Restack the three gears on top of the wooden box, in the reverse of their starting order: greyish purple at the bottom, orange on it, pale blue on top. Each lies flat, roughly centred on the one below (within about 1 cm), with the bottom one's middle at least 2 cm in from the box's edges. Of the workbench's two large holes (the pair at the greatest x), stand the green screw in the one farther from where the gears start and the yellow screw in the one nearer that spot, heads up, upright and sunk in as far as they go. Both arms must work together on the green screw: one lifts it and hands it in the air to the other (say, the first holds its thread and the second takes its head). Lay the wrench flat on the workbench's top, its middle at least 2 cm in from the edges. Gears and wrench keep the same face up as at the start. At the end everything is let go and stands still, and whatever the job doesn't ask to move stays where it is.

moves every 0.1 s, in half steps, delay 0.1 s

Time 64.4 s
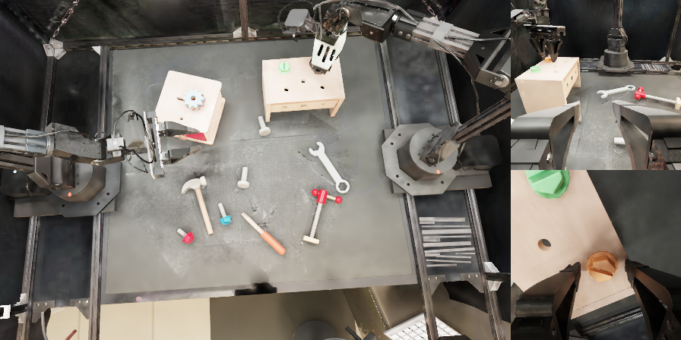C577 R546699366490599505537499593044 L471686311598512516484502599032

R502464490498502498500
R508460460500514496500
R509456438506526498500
R511468402510534498500
R518484377510538496500
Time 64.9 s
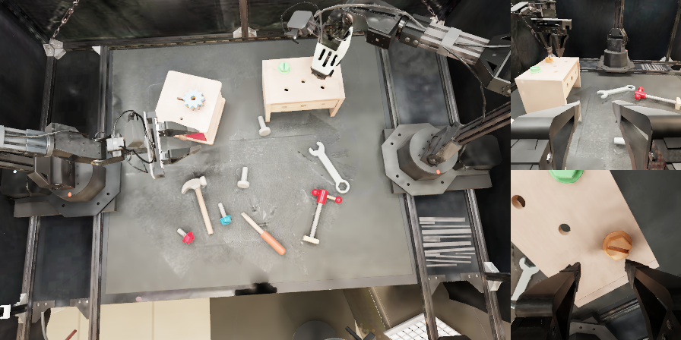C577 R548693355493600507551497586044 L471686311598512516484502599032

R522500367512538499500
R524512365514536501500
R524532373514530505495
R522550377514526509495
R517572391514522511500
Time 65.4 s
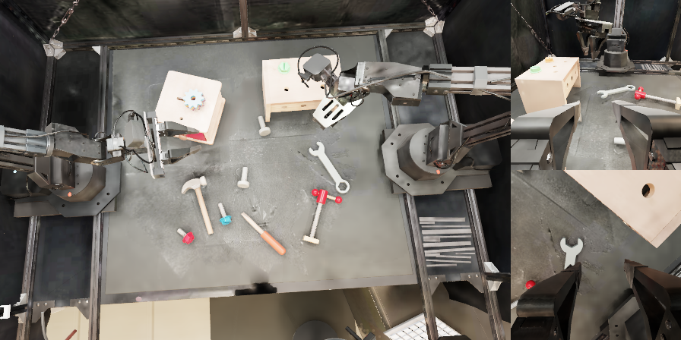C577 R552697324495598517575493566040 L471686311598512516484502599032

R517586399511520513500
R514596423505518522500
R511604440501518530500
R506584466496514532500
R503566480497506528500
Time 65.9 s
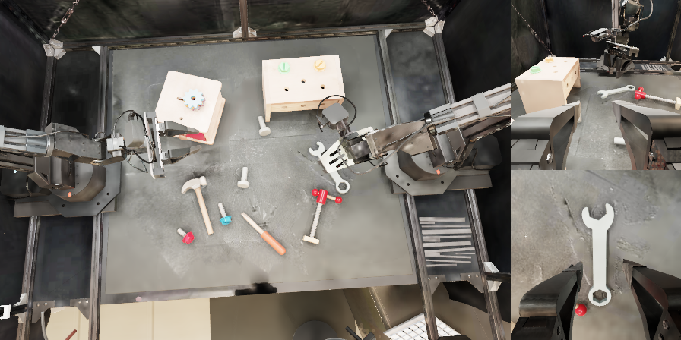C577 R554717305479596520586508551040 L471686311598512516484502599032

R502538494499500518500
R504518502502498506500
R502508504
R504506506
R504506506
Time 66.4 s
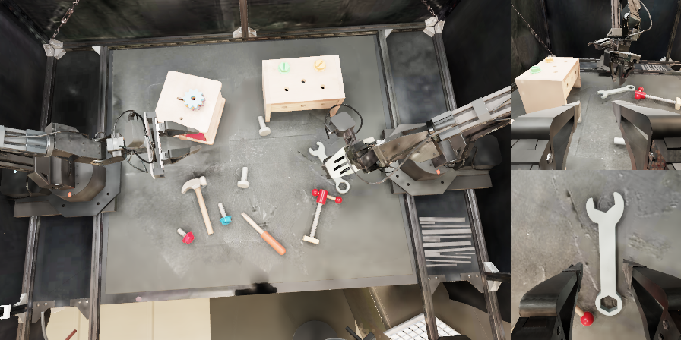C577 R554721304471594519586516549040 L471686311598512516484502599032

R504506506
R502504504
R502502502
hold
hold
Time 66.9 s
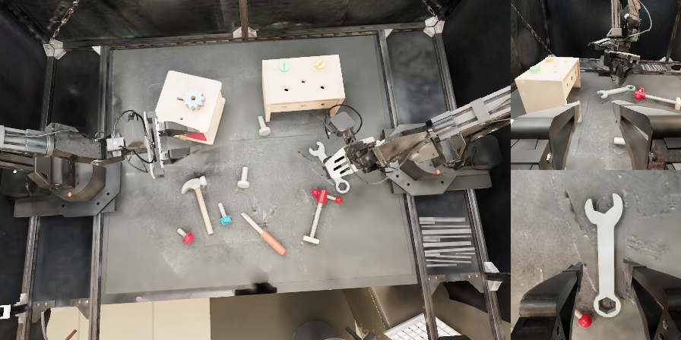C577 R554721305472594520585515550040 L471686311598512516484502599032

hold
R502516500502500492500
R504534496505500484500
R502538496505500482500
R496532494503500486500
R492524494503500488500
R490522496502502490500
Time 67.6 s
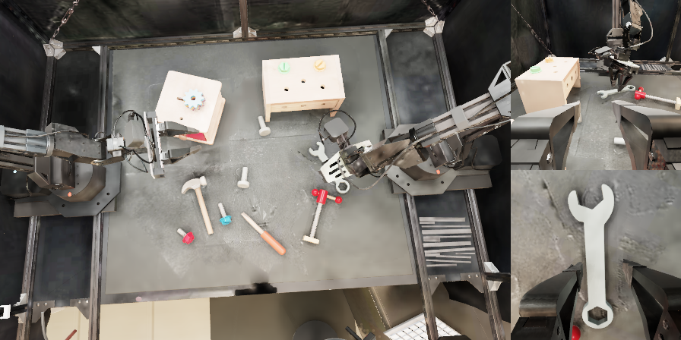C577 R556730305485596523586501550040 L471686311598512516484502599032

R490512496
R490502496
R492500496
R494500498
R492500496
R494500496
R494500496
R494500496
R494500496
R494500496
R494500496
R494500496
R494500496
R494500496498500500469
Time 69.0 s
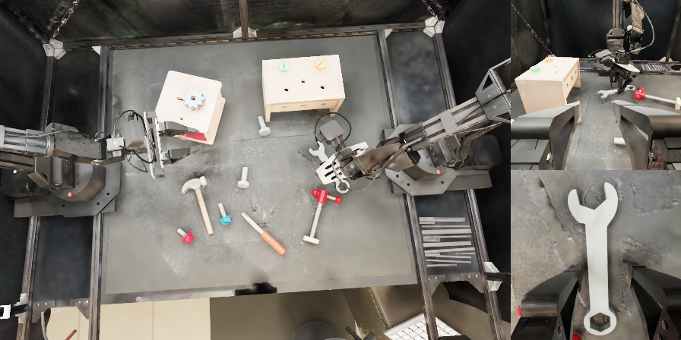C577 R556731305487596524587499550039 L471686311598512516484502599032

R494500496498500500469
R498500498500500500482
R500500500500500500488
R498500500500500500488
R498500500500500500488
R498478500
R500454498
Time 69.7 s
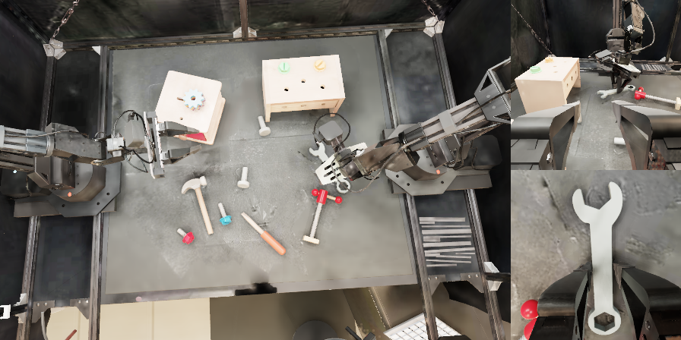C577 R556731304488596524587498550021 L471686311598511516484502599032

R496420500498494500490
R492398500498488500490
R488372507496478498490
R485356517494472496490
R474352543492466496490
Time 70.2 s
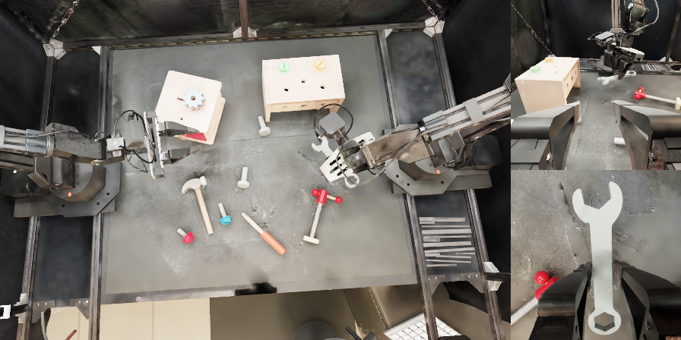C577 R555709305489597522578495563021 L471686311598511516484502599032

R467360563490460496490
R453394596490452500490
R442424617490448502490
R434460633494444510490
R432486635495442514490
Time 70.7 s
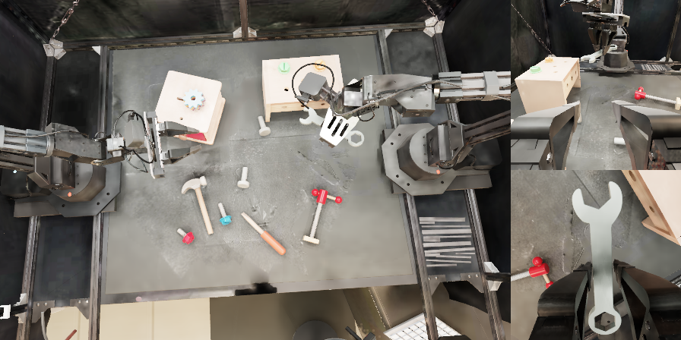C577 R546690326487599510544496590021 L471686311598511516484502599032

R436502623499446518490
R441506611503452520490
R450502586503462518490
R459500568503470516490
R472492541503484512490
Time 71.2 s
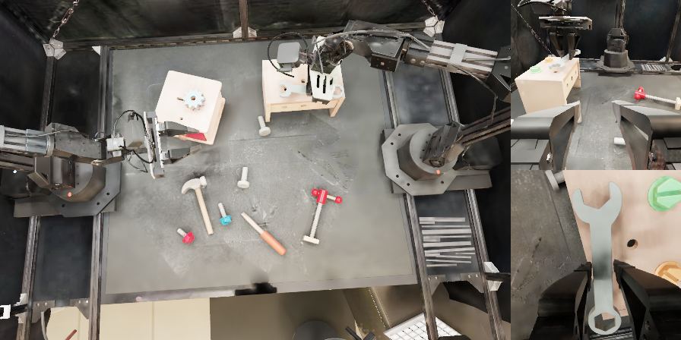C577 R537694348477597503507499600021 L471686311598511516484502599032

R483486519502496510490
R488482507502500508490
R490484506502500508490
R490484506502500506490
R490482506502500506490
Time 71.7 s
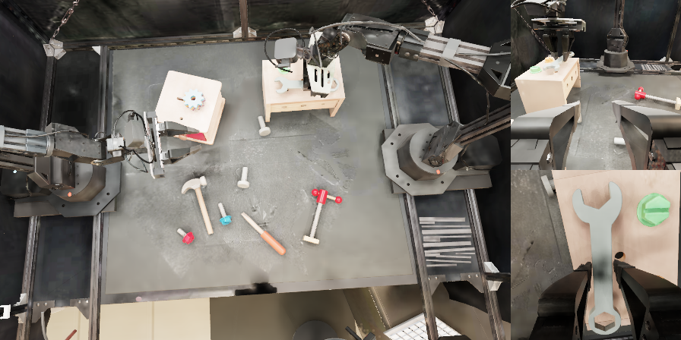C577 R535695350475597503505499600021 L471686311598511516484502599032

R494486506
R498490504
R498492502
R498494502
R498494500
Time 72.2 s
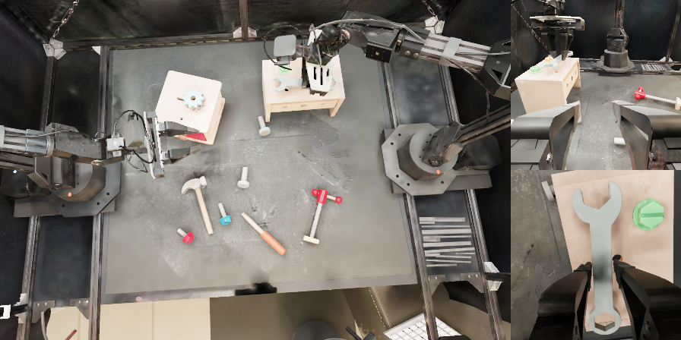C577 R535693351473596503505498600021 L471686311598511516484502599032

R500496500
hold
hold
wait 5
R500510500
R502518500
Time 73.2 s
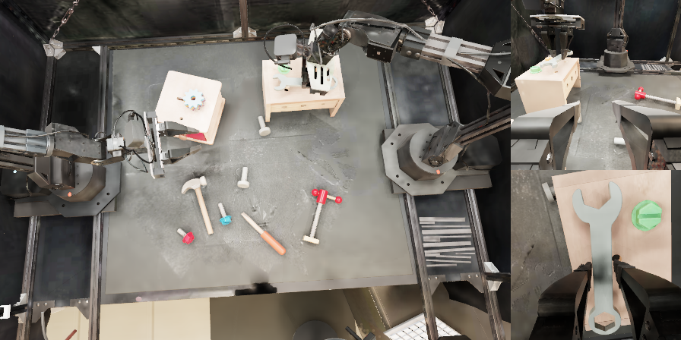C577 R534693351472596503505498600021 L471686311598511516484502599032

R504526500
R506534498
R506538498
R506542498
R506534496
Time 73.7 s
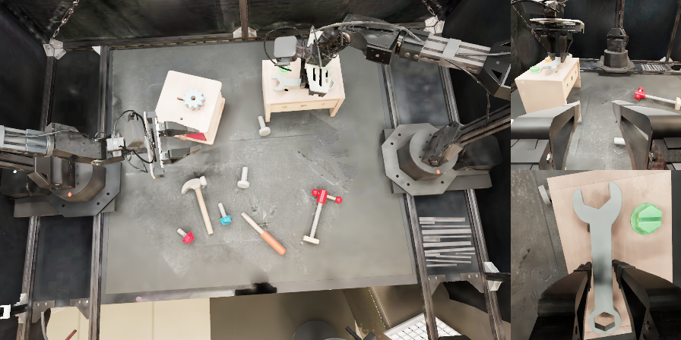C577 R534696352471596504505497600021 L471686311598511516484502599032

R508524496
R508518494
R508516494
R506516496498502498517
R506516496498502496517
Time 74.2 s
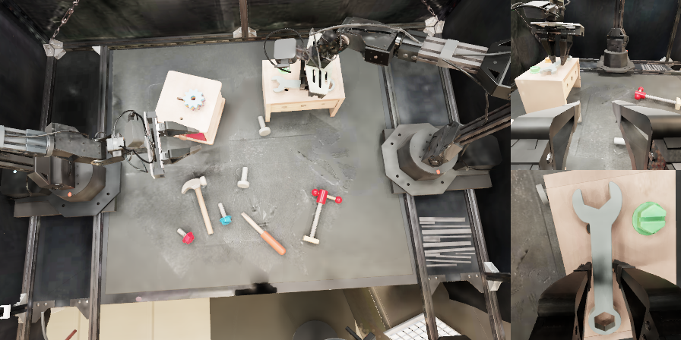C577 R534698352471596504505497600024 L471686311598511516484502599032

R504510496498500498512
R504508496
R502506498
hold
hold
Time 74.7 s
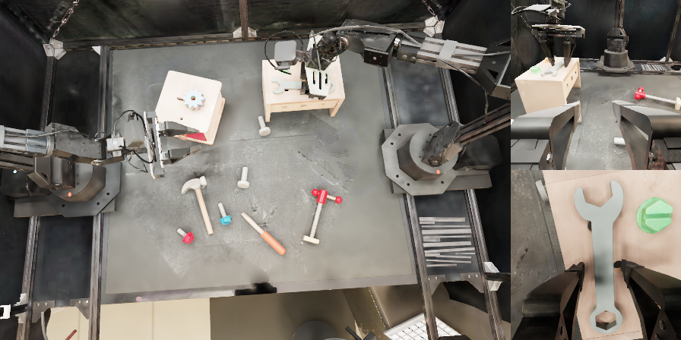C577 R535699351472596504505498600036 L471686311598511516484502599032

R502482498
R500462498
R512440495
R516420493
R539416482504502506500
R557420473504502504500
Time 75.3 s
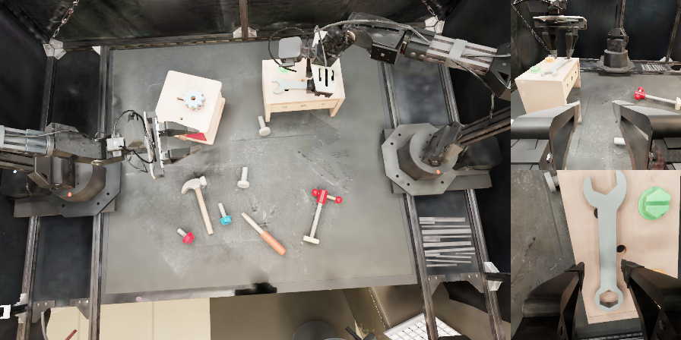C577 R539690349474596502504499600036 L471686311598511516484502599032

R555436473
R549454476
R529474485
R512486495
R504494498
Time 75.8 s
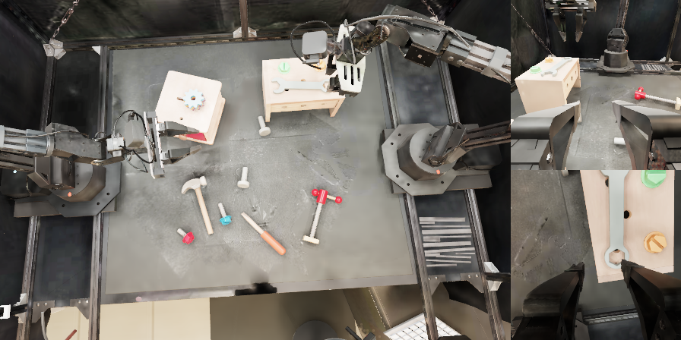C577 R548681344473596503504498600036 L471686311598511516484502599032

R502496498
R500496500
R500494500
R500496500
hold
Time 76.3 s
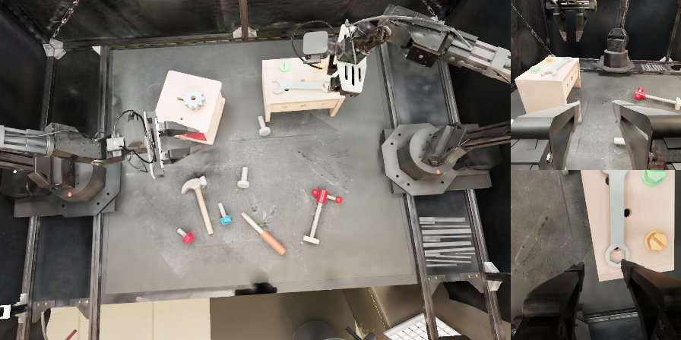C577 R548681344473596504505498600036 L471686311598511516484502599032

hold
hold
hold
hold
hold
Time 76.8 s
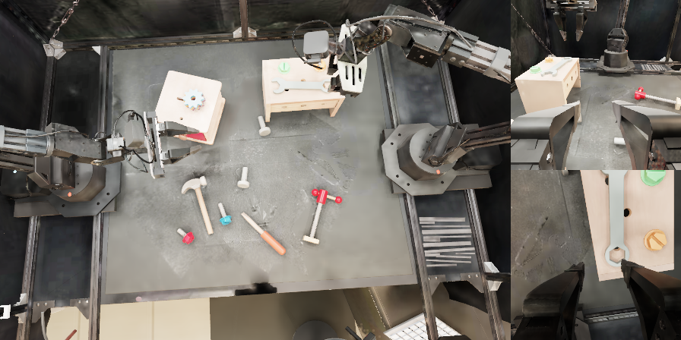C577 R548681344473596504505498600036 L471686311598511516484502599032

hold
hold
hold
hold
hold
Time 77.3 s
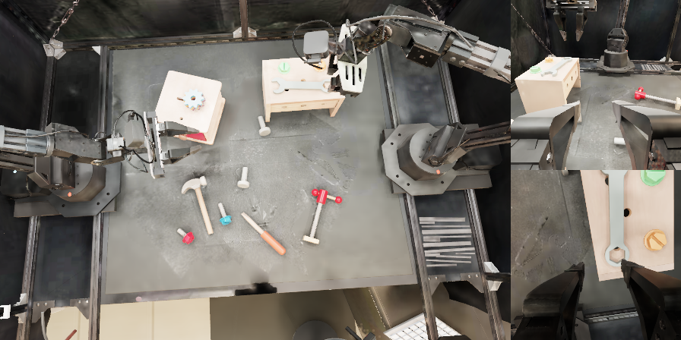C577 R548681344473596504505498600036 L471686311598511516484502599032

hold
hold
hold
hold
hold
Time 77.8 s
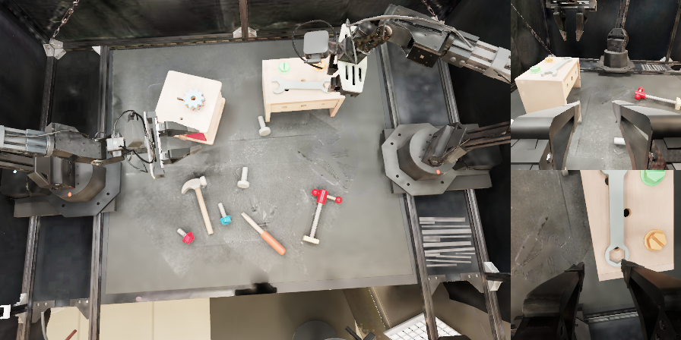C577 R548681344473596504505498600036 L471686311598511516484502599032

done
